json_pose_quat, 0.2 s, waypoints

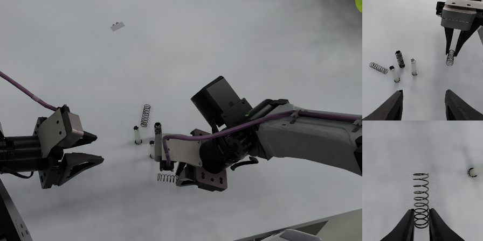R 343 20 60, 11 55 -83, 97 -22 -2, 14. L 398 167 138, 9 -89 -44, -100 -10 1, 40. Camera 10 106 815, 51 -13 -85, -24 -97 0
{"right": {"position": [0.343, 0.020, 0.060], "rotation": [0.189, -0.749, -0.594, -0.223], "gripper": 0.014}, "left": {"position": [0.398, 0.167, 0.138], "rotation": [0.357, 0.630, -0.568, 0.391], "gripper": 0.040}}

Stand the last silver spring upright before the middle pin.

{"right": {"position": [0.353, 0.032, 0.091], "rotation": [0.261, -0.658, -0.626, -0.327], "gripper": 0.000}, "left": {"position": [0.389, 0.156, 0.134], "rotation": [0.364, 0.625, -0.567, 0.394]}}
